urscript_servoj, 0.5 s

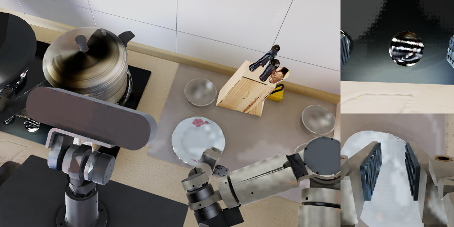R joints -146 -97 -24 115 63 -88 47, 360 -171 68, 50 -10 -86, -85 14 -51, 20. L joints -13 32 -18 -117 109 -88 121, 320 447 83, 28 -1 -96, 3 -100 2, 76. Camera 17 -146 999, 43 14 -89, 30 -95 0
servoj([-2.5470, -1.6973, -0.4154, 2.0056, 1.0967, -1.5349, 0.8171]) # right
rq_move(186) # right
servoj([-0.2183, 0.5617, -0.3102, -2.0364, 1.9001, -1.5324, 2.1183]) # left
rq_move(0) # left

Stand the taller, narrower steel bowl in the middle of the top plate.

servoj([-2.5071, -1.5160, -0.3918, 1.7003, 1.2907, -1.4992, 0.6797]) # right
rq_move(183) # right
